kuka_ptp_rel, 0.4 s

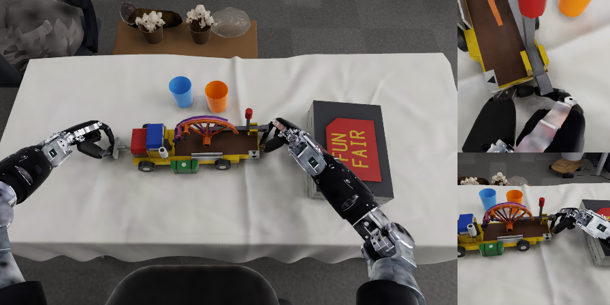R joints -54 -26 40 -59 -4 32 16, 499 -120 13, 18 54 -82, 95 -32 0, 0, tips 27 31 139, 16 53 137, 2 26 75, -14 30 76, -32 34 79. L joints -80 52 -125 -45 65 -20 -9, 482 284 16, 2 -64 -77, 100 2 1, 0, tips -16 37 136, -5 62 132, 6 33 70, 22 35 69, 39 39 69. Camera 112 -23 772, 42 0 -91, -1 -100 0

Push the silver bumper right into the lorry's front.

L: PTP_REL {A1 -0.42, A2 -0.09, A3 -0.07, A4 -1.06, A5 -0.11, A6 0.79, A7 0.80}
